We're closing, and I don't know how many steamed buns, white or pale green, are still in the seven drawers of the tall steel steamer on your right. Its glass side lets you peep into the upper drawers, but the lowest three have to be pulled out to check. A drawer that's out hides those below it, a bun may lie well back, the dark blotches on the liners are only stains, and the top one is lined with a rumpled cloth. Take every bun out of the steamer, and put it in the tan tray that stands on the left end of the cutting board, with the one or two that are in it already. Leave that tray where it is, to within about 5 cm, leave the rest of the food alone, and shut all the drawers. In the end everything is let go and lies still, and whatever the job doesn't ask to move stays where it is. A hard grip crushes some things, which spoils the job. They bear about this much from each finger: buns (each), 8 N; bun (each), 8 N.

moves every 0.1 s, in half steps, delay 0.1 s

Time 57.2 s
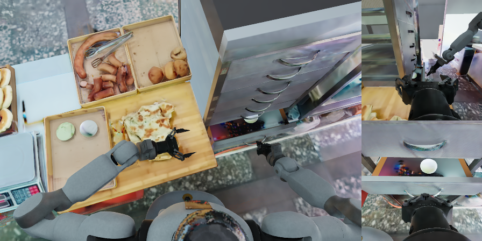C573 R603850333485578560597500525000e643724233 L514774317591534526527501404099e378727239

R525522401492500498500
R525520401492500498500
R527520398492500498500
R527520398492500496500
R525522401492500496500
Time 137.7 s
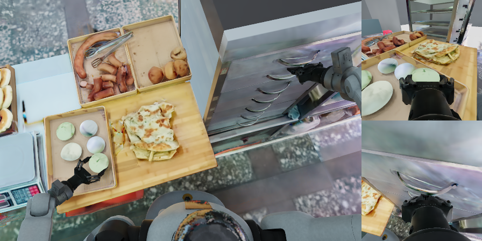C573 R594708367469575558589501547000e619619240 L408800300555549567577500437084e387709178

R503484486 L500518500
R505488480 L502516498
R505498478 L500512498
R503498482 L500510498
R501500484e489490489 L500508500
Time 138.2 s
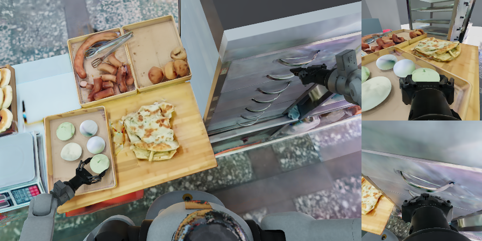C573 R595705364469574559588499547000e617617236 L407804300555550567577500437084e387711179

R501500486e487490491 L502508500
R503500486 L500508500
R501498488 L500508498
R501498488 L500510498
R500500492 L502508498
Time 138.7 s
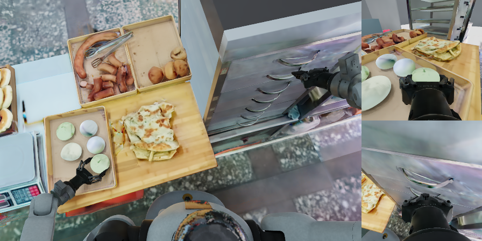C573 R596705361469574559589500546000e616616233 L407805300555549567577500437084e387712180

R498502496 L502504498
L502502498
L502502496
L502502496
L500502498
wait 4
L500502498500498500518
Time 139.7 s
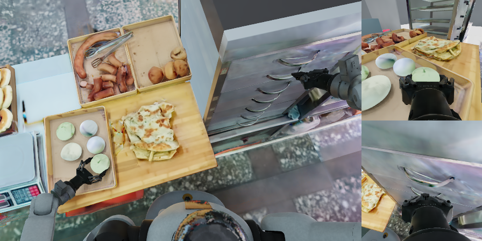C573 R596705360469574559588500547000e616616233 L407806300555550567577500437084e387712180

L500502498500498500518
L502500500500500500512
hold
hold
hold
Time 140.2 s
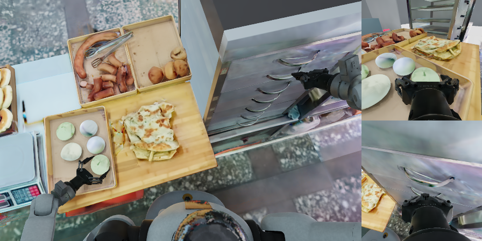C573 R596705360469574559588500547000e616616232 L407806300555550567577500437101e387712180

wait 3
L487476487
L477452473
L474452471
R507512478 L481448477
R512524455500504500500 L483438479
R511530449 L485436481
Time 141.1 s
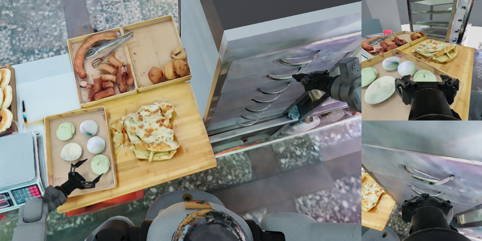C573 R597706358470574559589499546000e616616231 L402795294555550567577500437101e389705174

R504542468496506500500 L495434490
R501554486496510500500 L502430498
R497562490494510500500 L508426504
R495546490494506500500 L506450502
R496544498496506500500 L521458515502504498500
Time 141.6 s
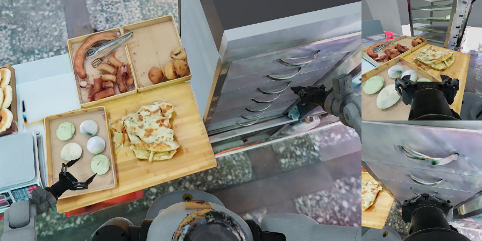C573 R599717352475576560592499540000e617617228 L401778293555550567578500437101e392698169

R498554504496510500500 L535456526502506496500
R494566500494510500500 L544448532504508498500
R492544498496506500500 L529466518502506500500
R491534511e516516527 L533474524502506498500
R489534527498502500500e518520539 L542472534502506496500e487514517
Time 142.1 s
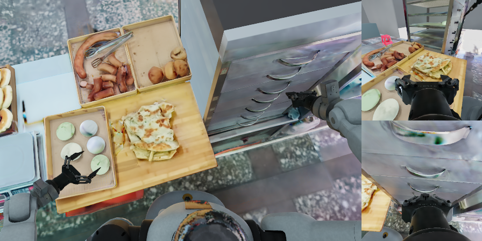C573 R598729353480578559594500533000e619618235 L409768298558548566575500434101e391696170

R490540531498504500500 L552466541504508496500e485516521
R490532535 L550464543506508496500
R490528537 L552464543504508498500
R490524541 L550466539504508498500
R494524528 L552464539504508496500
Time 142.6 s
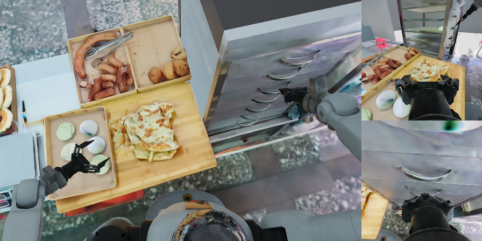C573 R596737361481579559595500531000e621622246 L421760308564544563570499429101e386699176

R497522516 L550466541504508496500
R499522510 L552468539504508496500
R498522508 L552468539504508496500
R500522506 L552468539504508496500
R500522506e515518511 L550468539504508498500
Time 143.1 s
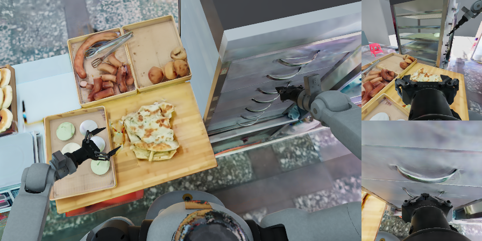C573 R595742364481579559595500531000e622625251 L434752319570540560565499424101e380700185

R505514482e521514485 L552468533502508498500
R509508453 L556466533502508496500
R513512437 L556466531504508496500
R516518425 L556468527504510498500
R518518417494502500500 L559466523502510498500
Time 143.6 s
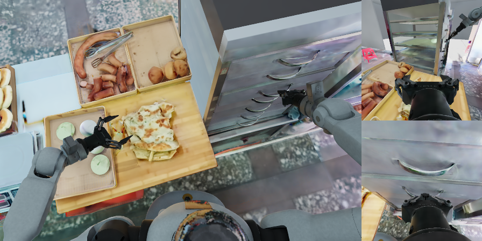C573 R597741359481577561595498532000e625626245 L448744328575536556560500420101e374699198

R517518415494502500500 L559466521502508498500
R517518415494500500500e512504433 L561468515502510498500
R517518415494500502500e510504431 L565468510502510498500
R516518417494502502500 L563466511502510498500
R518518417492502500500 L564468503500510498500
